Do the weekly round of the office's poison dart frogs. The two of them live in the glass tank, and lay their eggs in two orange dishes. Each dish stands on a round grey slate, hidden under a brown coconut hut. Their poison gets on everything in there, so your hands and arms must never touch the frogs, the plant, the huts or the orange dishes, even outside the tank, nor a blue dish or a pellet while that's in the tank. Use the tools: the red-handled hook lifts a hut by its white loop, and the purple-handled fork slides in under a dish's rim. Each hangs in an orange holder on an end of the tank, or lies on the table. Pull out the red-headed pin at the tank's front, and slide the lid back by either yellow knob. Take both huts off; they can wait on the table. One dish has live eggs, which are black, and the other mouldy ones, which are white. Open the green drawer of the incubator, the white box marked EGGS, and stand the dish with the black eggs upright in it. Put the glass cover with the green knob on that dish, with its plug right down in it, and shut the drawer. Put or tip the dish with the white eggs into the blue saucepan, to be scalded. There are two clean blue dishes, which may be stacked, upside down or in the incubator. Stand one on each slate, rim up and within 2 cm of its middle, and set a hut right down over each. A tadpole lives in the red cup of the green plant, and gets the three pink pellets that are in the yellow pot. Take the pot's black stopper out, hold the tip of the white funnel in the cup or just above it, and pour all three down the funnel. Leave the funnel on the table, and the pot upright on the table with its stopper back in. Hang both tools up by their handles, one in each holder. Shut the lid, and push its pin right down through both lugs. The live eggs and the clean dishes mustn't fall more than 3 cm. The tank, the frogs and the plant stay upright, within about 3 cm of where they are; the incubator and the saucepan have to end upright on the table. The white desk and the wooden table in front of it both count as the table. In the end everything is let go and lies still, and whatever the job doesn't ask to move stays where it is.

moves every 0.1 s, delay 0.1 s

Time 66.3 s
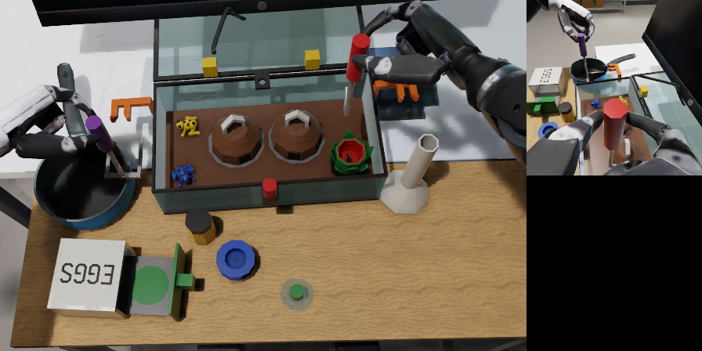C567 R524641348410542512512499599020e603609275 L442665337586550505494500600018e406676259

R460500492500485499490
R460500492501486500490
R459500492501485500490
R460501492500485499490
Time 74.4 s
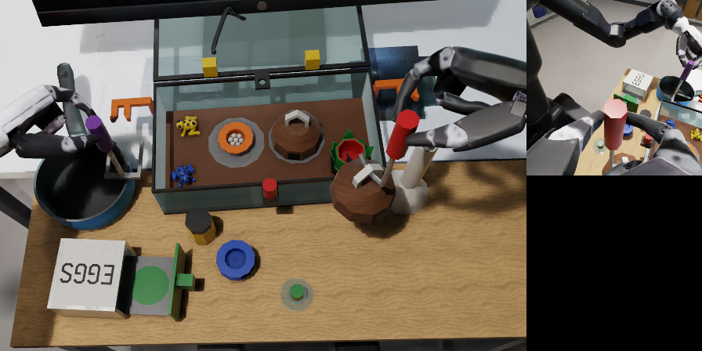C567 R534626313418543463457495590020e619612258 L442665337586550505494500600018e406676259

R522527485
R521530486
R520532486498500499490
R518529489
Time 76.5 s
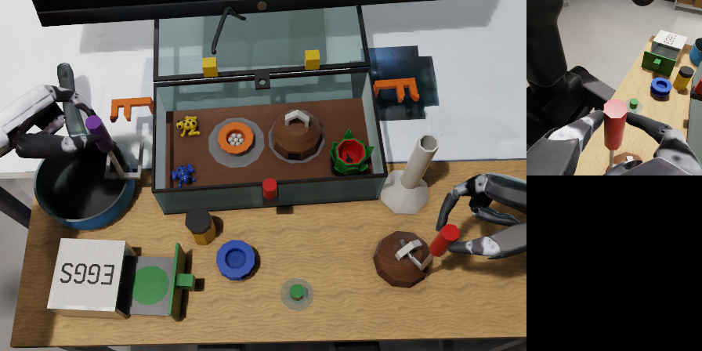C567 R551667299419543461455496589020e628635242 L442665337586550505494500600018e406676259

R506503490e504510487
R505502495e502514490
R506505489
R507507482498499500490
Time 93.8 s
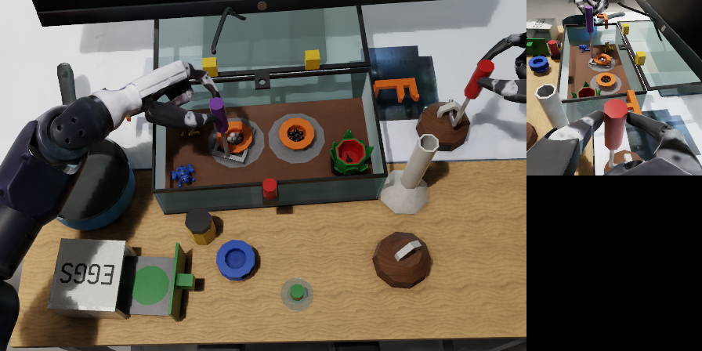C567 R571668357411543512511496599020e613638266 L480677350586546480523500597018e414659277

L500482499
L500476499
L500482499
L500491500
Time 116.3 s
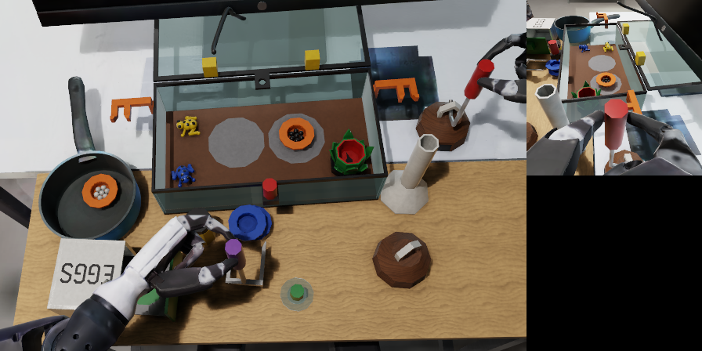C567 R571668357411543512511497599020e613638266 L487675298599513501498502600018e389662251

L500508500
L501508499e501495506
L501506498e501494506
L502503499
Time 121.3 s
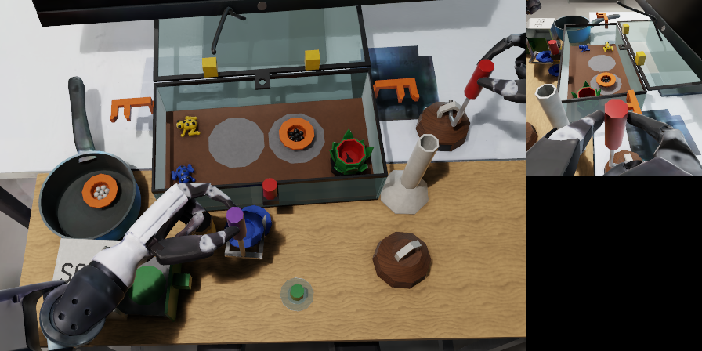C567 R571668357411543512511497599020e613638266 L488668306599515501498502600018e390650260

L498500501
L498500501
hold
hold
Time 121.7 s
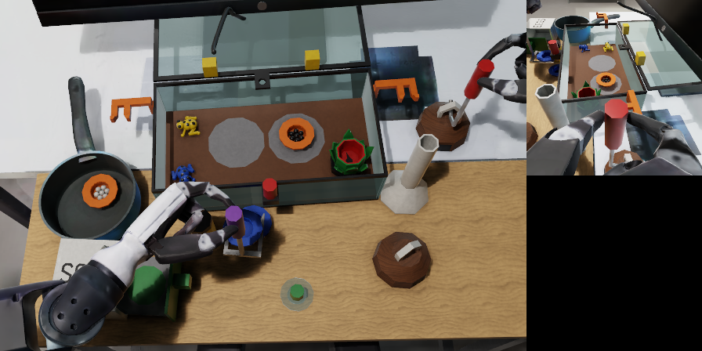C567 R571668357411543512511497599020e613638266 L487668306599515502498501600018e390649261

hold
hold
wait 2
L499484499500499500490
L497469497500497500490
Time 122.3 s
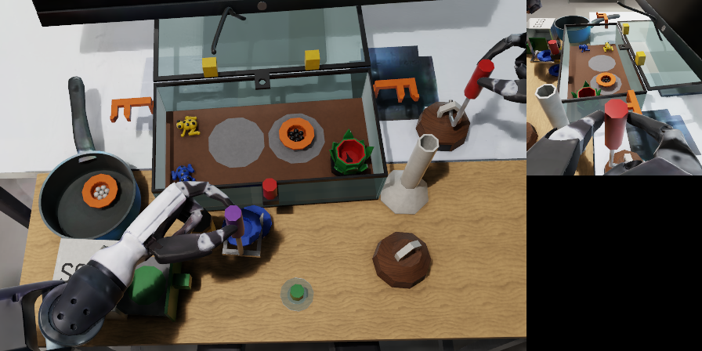C567 R571668357411543512511497599020e613638266 L487667306599515503497503600018e389646261

L490454503502495500490
L485448510503494500490
L478463520504494500490e490462495
L475478525504495500490e490470492
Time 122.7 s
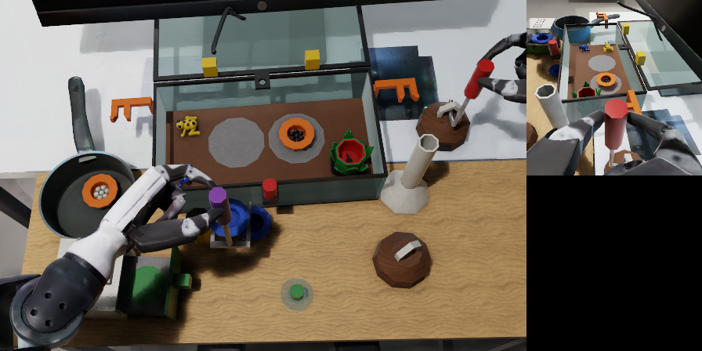C567 R571668357411543512511497599020e613638266 L483653308599514509490503599018e387638260

L472491528501495501490
L476495531501496501490
L480497535501496501490
L483498533501497500490
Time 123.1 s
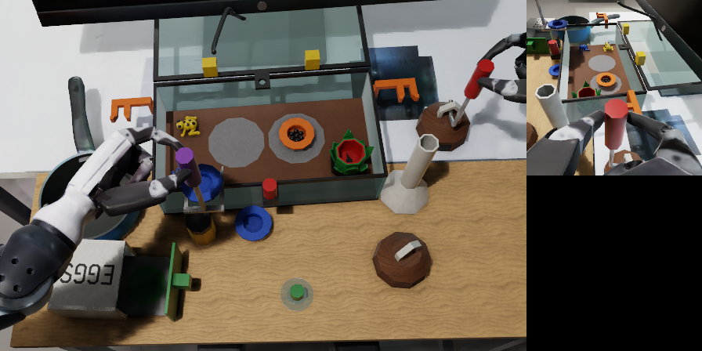C567 R571668357411543512511497599020e613638266 L474650318598515515485501599018e384631258

L495498534
L505499537
L512499536501502500490
L516502534500503500490
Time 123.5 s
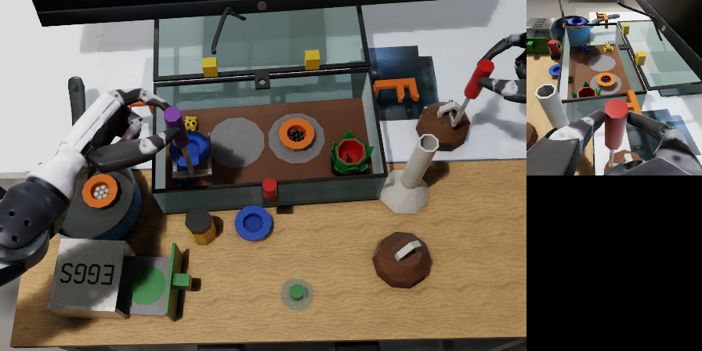C567 R571668357411543512511497599020e613638266 L471650332597515517482501598018e387631262

L518505534500504499490
L519508532501504499490
L518520522500505500490
L517530513500507500490
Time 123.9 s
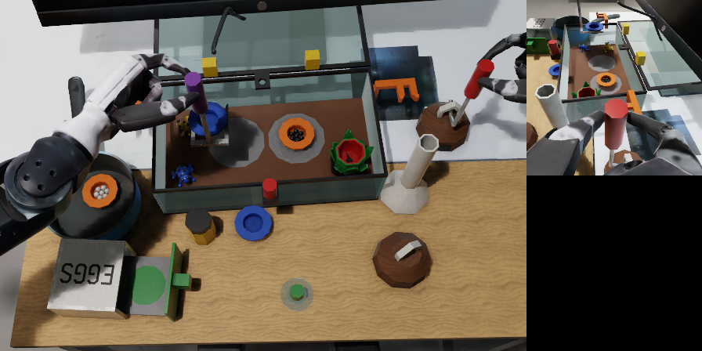C567 R571668357411543512511497599020e613638266 L476652344598514513487500599018e395635270

L515537509499507500490
L512543506498506501490
L510543502498505501490
L508538500498504500490
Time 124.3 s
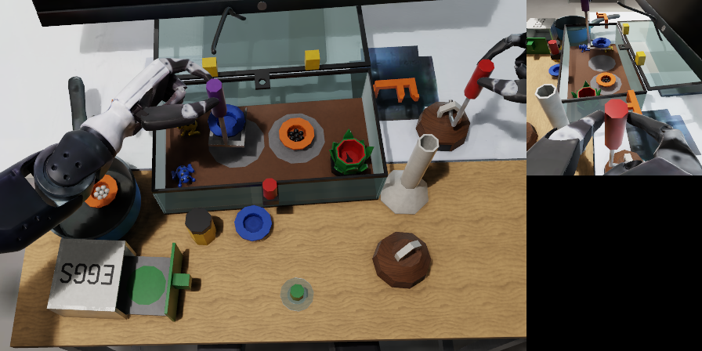C567 R571668357411543512511497599020e613638266 L482665348599514504496500600018e402643274

L505535499499503500490e511529499
L503533499e509529497
L502525500
L502519499
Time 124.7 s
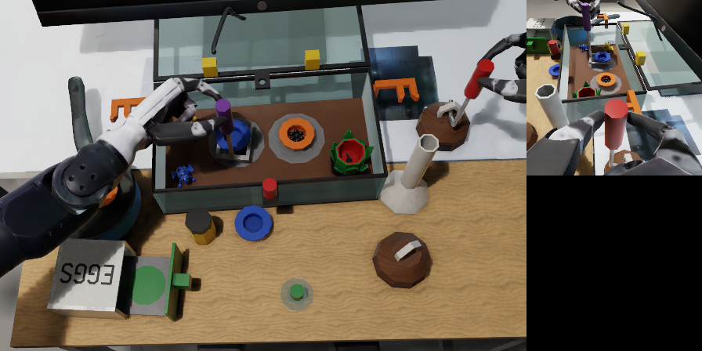C567 R571668357411543512511497599020e613638266 L482678348599515501499501600018e405651275

L502510499
L502505499
L502504499
L502504499
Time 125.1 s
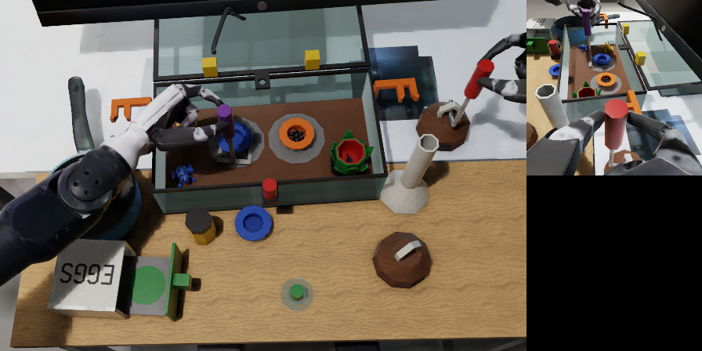C567 R571668357411543512511497599020e613638266 L482678348599514501499500600018e406653274

L500504491
L498504483499500501490
L496503478e485508484
L493503479e484509483
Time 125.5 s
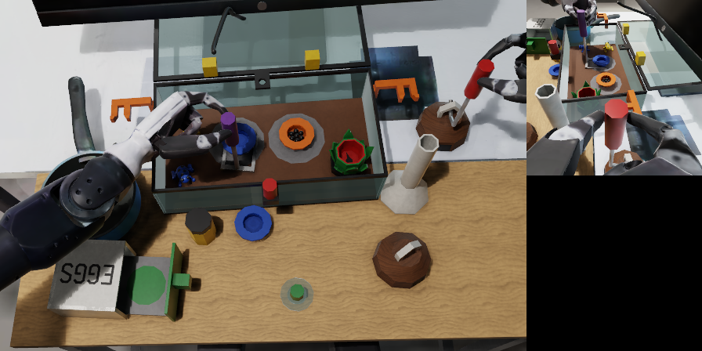C567 R571668357411543512511497599020e613638266 L484678343599515500500500600018e404654272

L493504480
L494504481
L496504489
L497504496
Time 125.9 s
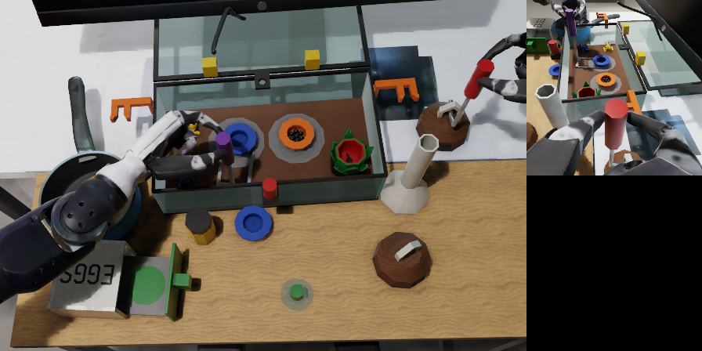C567 R571668357411543512511497599020e613638266 L482678337599514500500500600018e400656268

L498501500
L498498500
L498485501
L498474501500499500490
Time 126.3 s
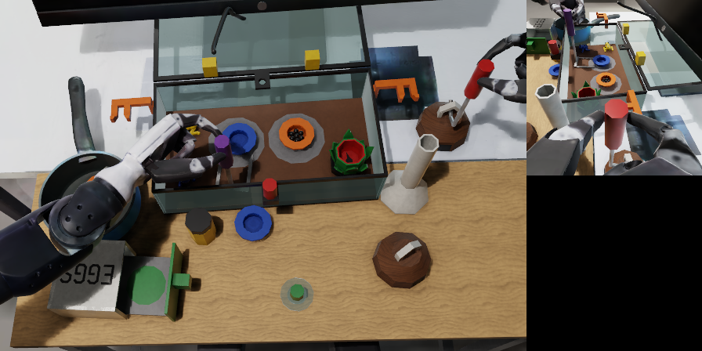C567 R571668357411543512511497599020e613638266 L482678336599515500500501600018e399655267

L499477502
L499487502
L499497501
hold
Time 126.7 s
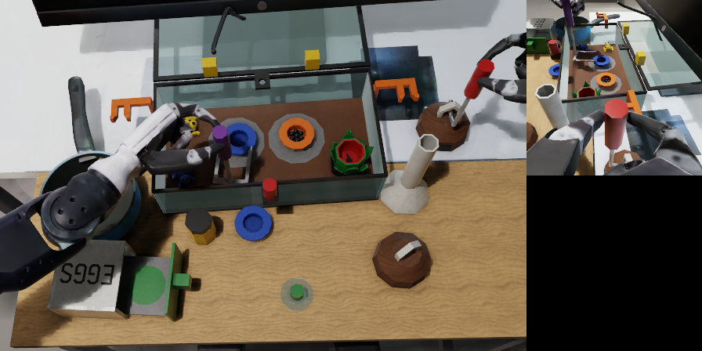C567 R571668357411543512511497599020e613638266 L482672336599515500500500600018e398652268

L498500501
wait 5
L511495503
L523491505
L530489515
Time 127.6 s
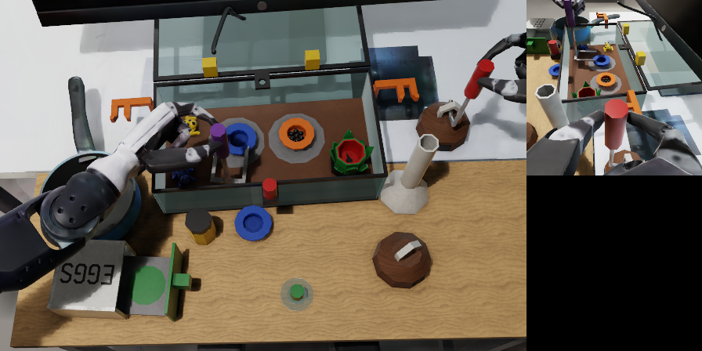C567 R571668357411543512511497599020e613638266 L482672337599516503497501600018e399651269

L531490523
L524494525
L527498504
L531501485
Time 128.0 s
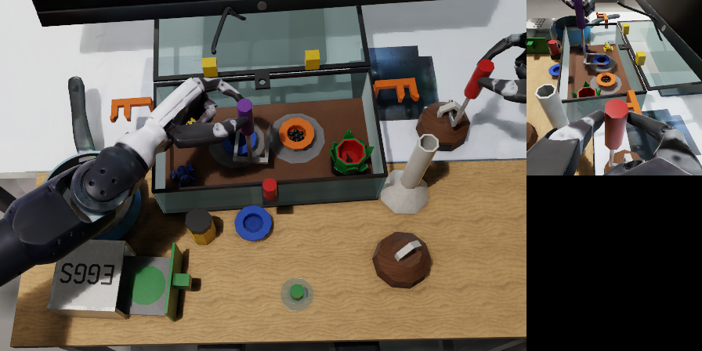C567 R571668357411543512511497599020e613638266 L492669345599515503497500600018e407652275

L527502479
L527502483
L524503489
L525501489
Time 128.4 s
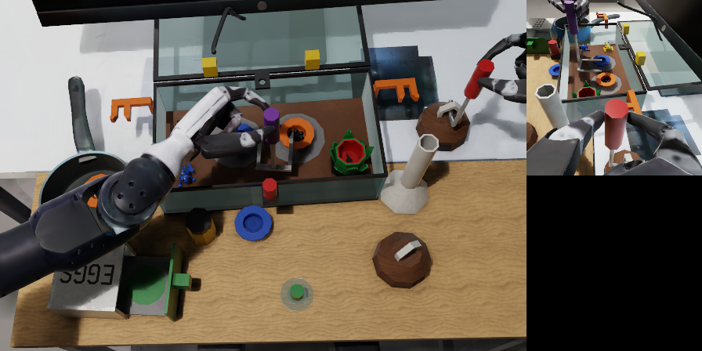C567 R571668357411543512511497599020e613638266 L500669340599514503497500600018e410653277

L521501490
L513505494
L507509497e505499503
L504510498e503498503
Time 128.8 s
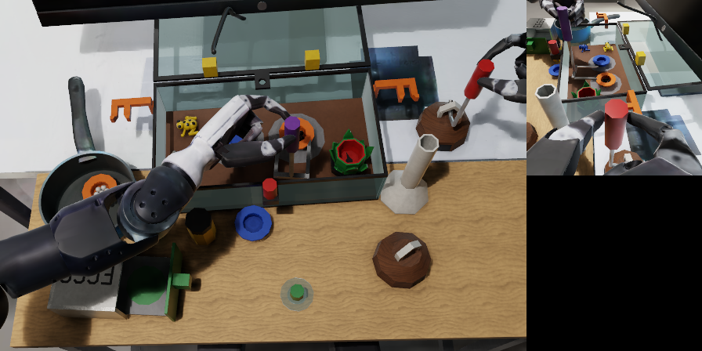C567 R571668357411543512511497599020e613638266 L506670337599514502498501600018e413655278

L502510499
L503507500
L503508500
L503508499
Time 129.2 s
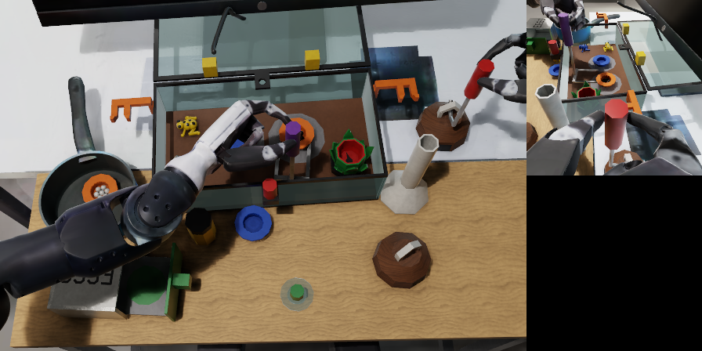C567 R571668357411543512511497599020e613638266 L506672338599514502498501600018e414655279

L502507498
L502504498
L503502499
L503501499
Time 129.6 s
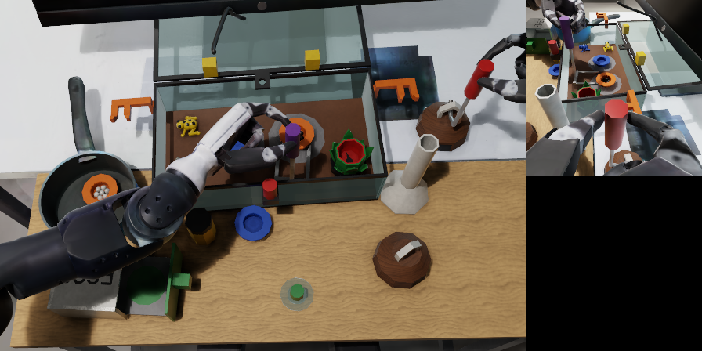C567 R571668357411543512511497599020e613638266 L506674338599514502497501600018e414656278

L503501498
L502501498
hold
hold
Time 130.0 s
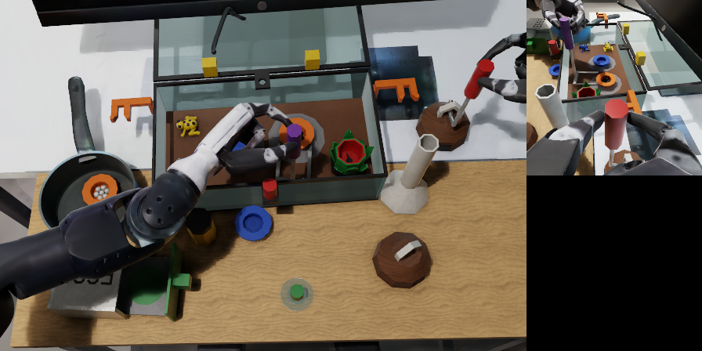C567 R571668357411543512511497599020e613638266 L507674337599514502498500600018e415656279

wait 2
L500509503499501500490
L501517506498501501490
L500515505
L501507501
L501501506
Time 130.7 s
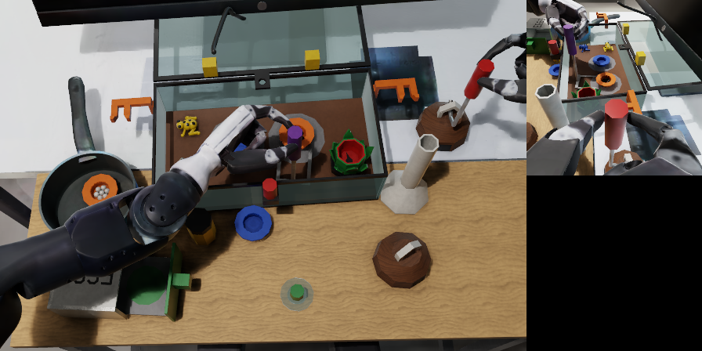C567 R571668357411543512511497599020e613638266 L507678339599515501499502600018e416657279

L501499512500500499490
L501499518
L501500522
L501500524
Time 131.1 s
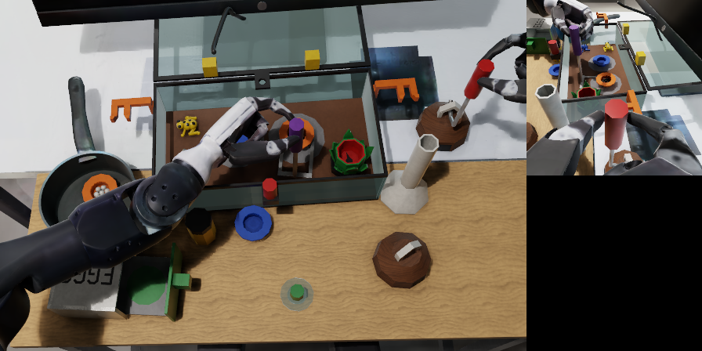C567 R571668357411543512511497599020e613638266 L508678344599514500500501600018e420657280

L501500524
L501500515
L501500508
L501500505
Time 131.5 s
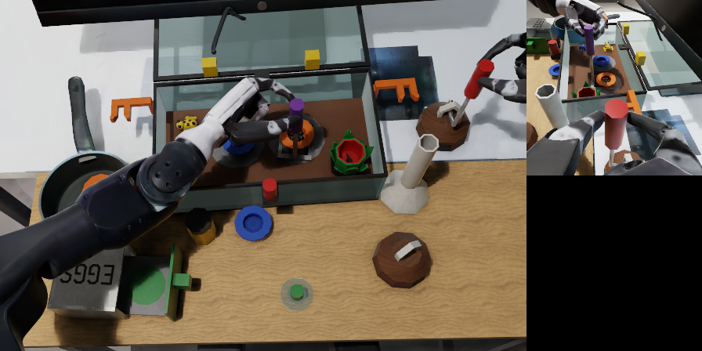C567 R571668357411543512511497599020e613638266 L508678350599514501499501600018e423657282

L500500504
L500501502
L499496501
L497492502499499501490
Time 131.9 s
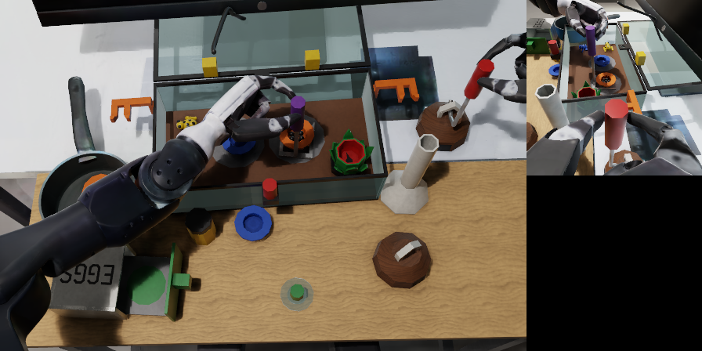C567 R571668357411543512511497599020e613638266 L508678351599514500499501600018e424656283

L497483502
L498474502
L497478503
L497487503
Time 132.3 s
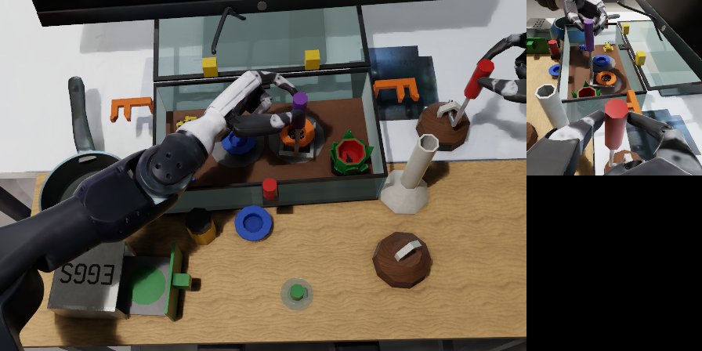C567 R571668357411543512511497599020e613638266 L509672350599515500500502600018e423654283

L497496502e499503498
L497498502e499504498
L498498501
L500500500
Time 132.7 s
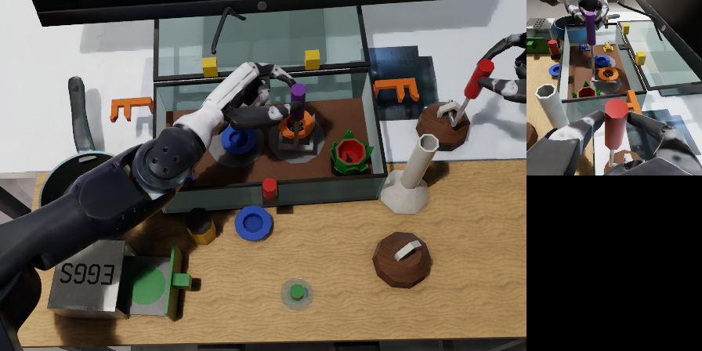C567 R571668357411543512511497599020e613638266 L508671351599515501499502600018e422653283

hold
hold
hold
hold
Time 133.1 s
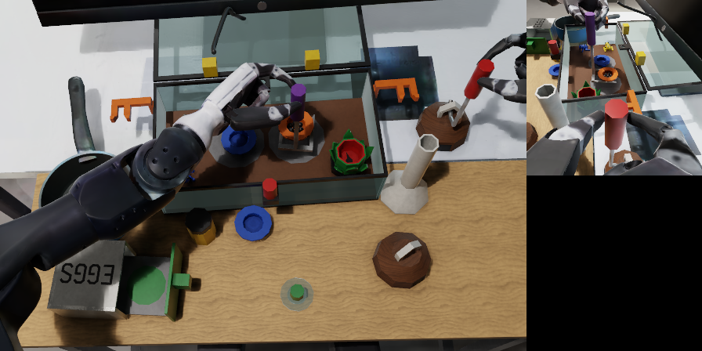C567 R571668357411543512511497599020e613638266 L508671351599515501499502600018e422653283

hold
L493490492
L487480485
L477468480
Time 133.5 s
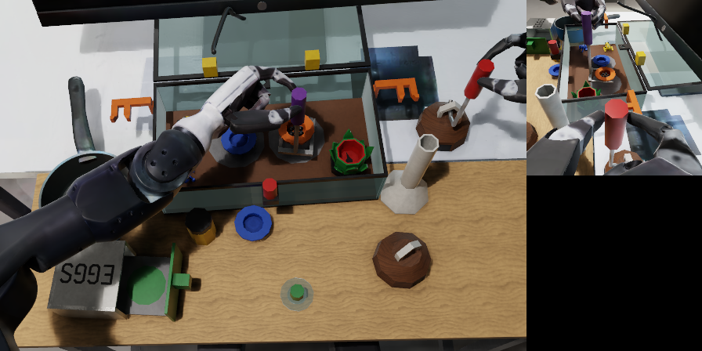C567 R571668357411543512511497599020e613638266 L508670348599515500500503600018e420652282

L472461478
L469459476
L467461475
L464473479e464470480
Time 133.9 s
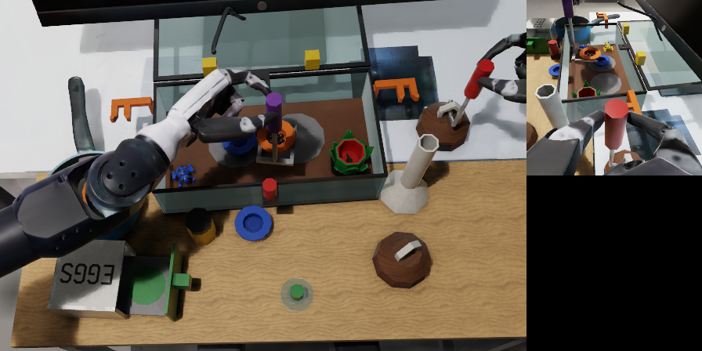C567 R571668357411543512511497599020e613638266 L499657338599515499500503600018e407645277

L462483484e467473478
L465491488
L465495488
L464498487
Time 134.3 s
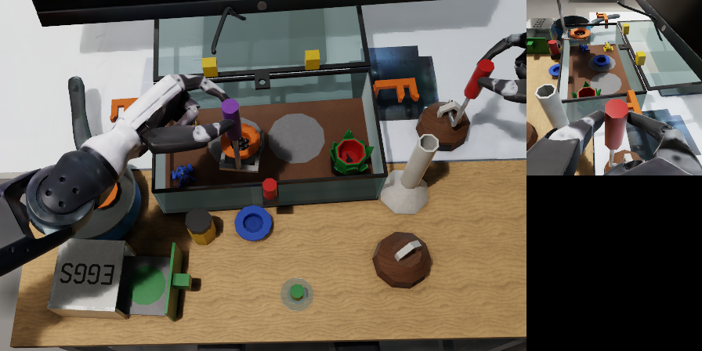C567 R571668357411543512511497599020e613638266 L486650332599515500499501600018e395636270

L464501489
L467502483
L471501475
L475500474
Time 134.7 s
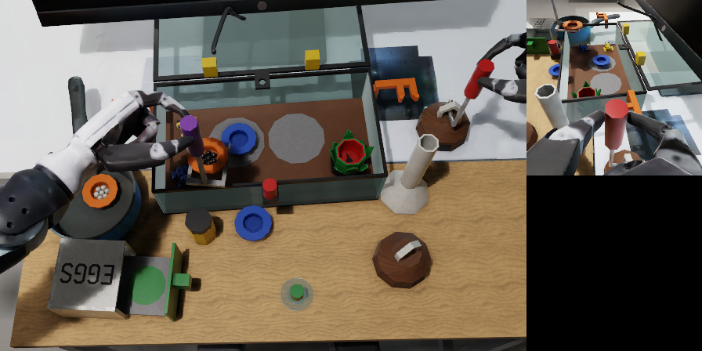C567 R571668357411543512511497599020e613638266 L474650326599515500499502600018e386633260

L481500471
L487500467500498500490
L490500467
L487503467
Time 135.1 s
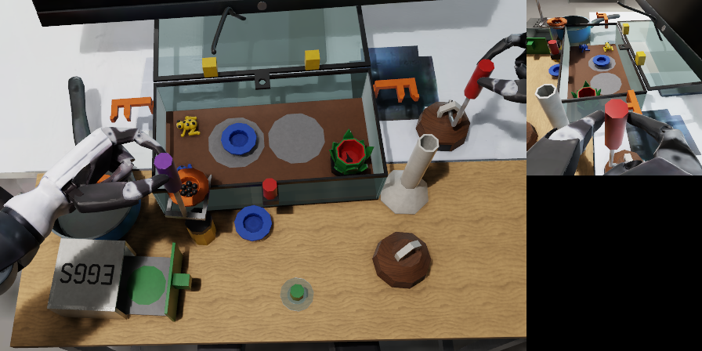C567 R571668357411543512511497599020e613638266 L469650313599515501499502600018e379631250

L483505467
L482507469
L479509471
L477510471
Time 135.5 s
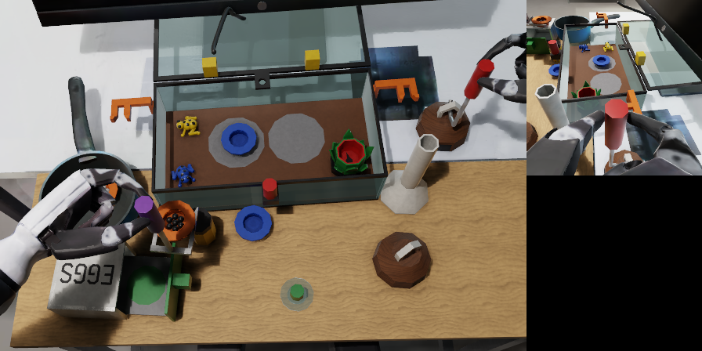C567 R571668357411543512511497599020e613638266 L464650301599514501499501600018e374628240

L476511473
L477514477
L479515481
L482515485
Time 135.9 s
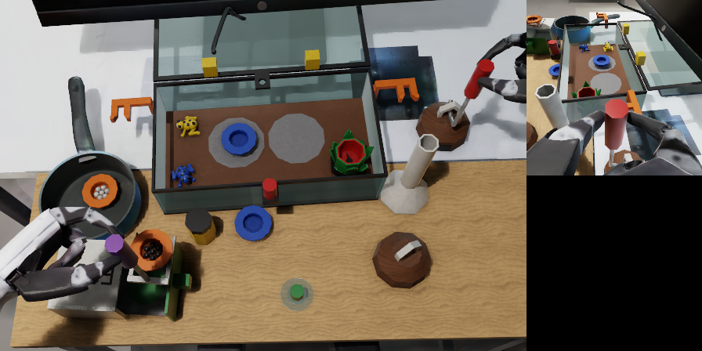C567 R571668357411543512511497599020e613638266 L456653291599514501499500600018e371624229

L485512488
L491513494
L495513498e499511495
L498512500e499514497
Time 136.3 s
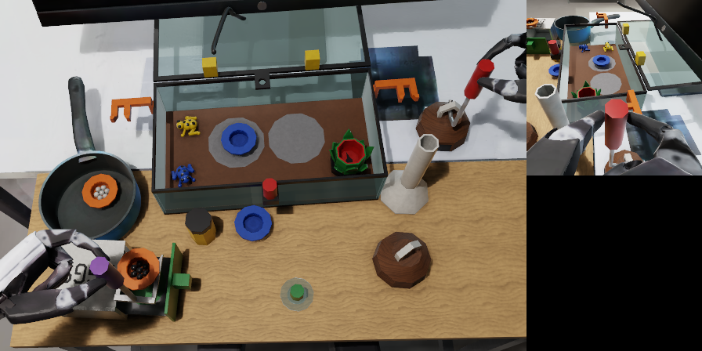C567 R571668357411543512511497599020e613638266 L451658287599515502498501600018e370623224

L499511500
L499512500
L500510501
L500509501
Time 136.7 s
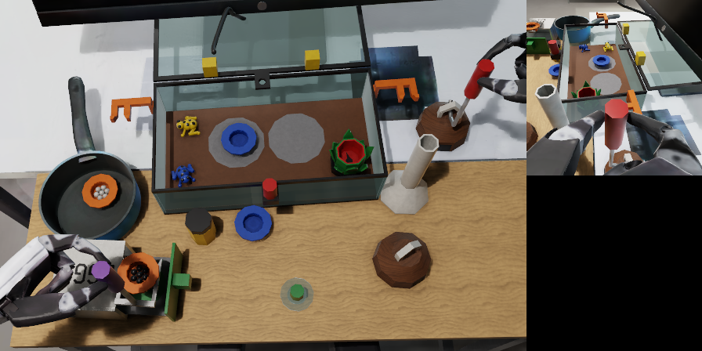C567 R571668357411543512511497599020e613638266 L451661287599515502498502600018e370626224

L500506500
L499503501e500508497
Le500507497
L499502501
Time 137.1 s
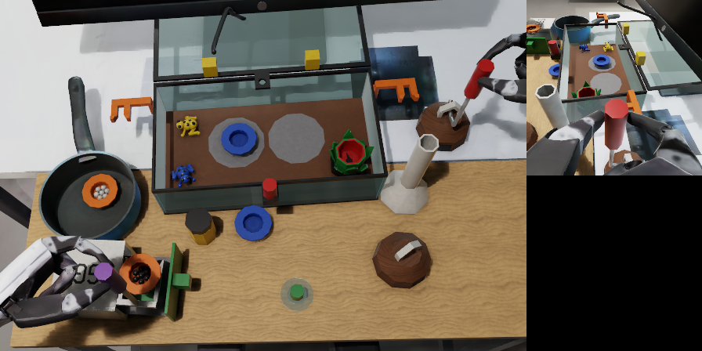C567 R571668357411543512511497599020e613638266 L451662287599515502498501600018e370628224

L500503500
hold
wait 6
L499507500500499499490
L499514500
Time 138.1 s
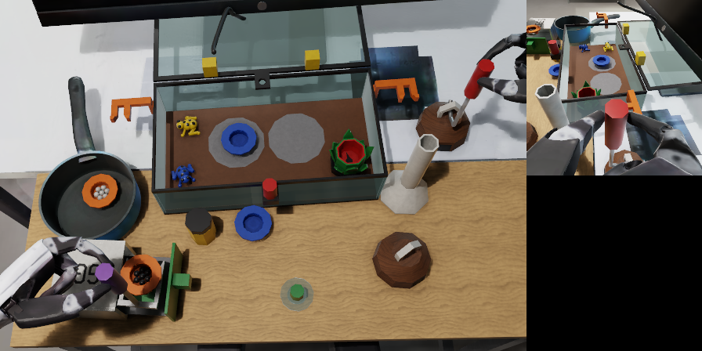C567 R571668357411543512511497599020e613638266 L451664287599515502498502600018e370631223

L500518500501499499490
L500520500
L500523499e502526496
L500527499e503530494
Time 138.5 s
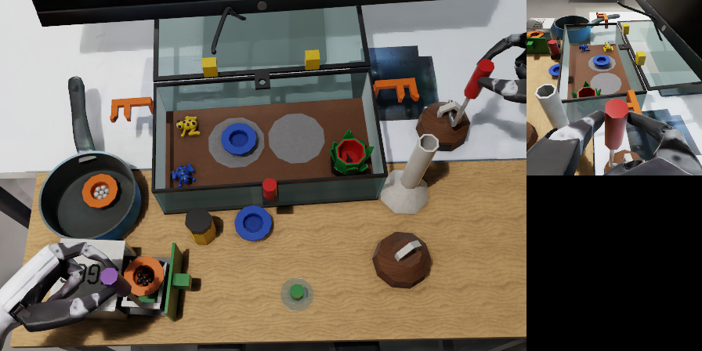C567 R571668357411543512511497599020e613638266 L451670288599515503497500600018e371635224

L500525498
L501522498
L501511499
L501505500e502513494
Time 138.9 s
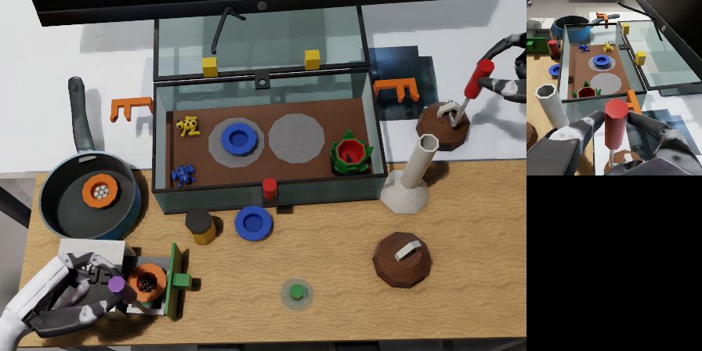C567 R571668357411543512511497599020e613638266 L451679288599514504496501600018e371644222

L501502499e501510494
hold
L499501493
L499499488
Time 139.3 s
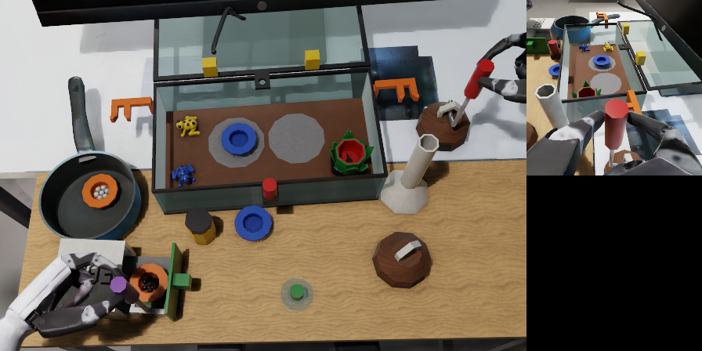C567 R571668357411543512511497599020e613638266 L451680287599514504496501600018e372646221

L498499482
L497499480
L497500479e498499479
L498501478e498500477
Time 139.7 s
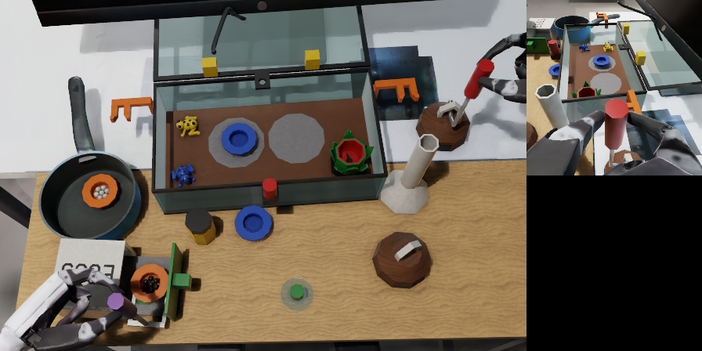C567 R571668357411543512511497599020e613638266 L451679281599514503497500600018e371645217

L498502483
L499502488
L499500495
L499500498
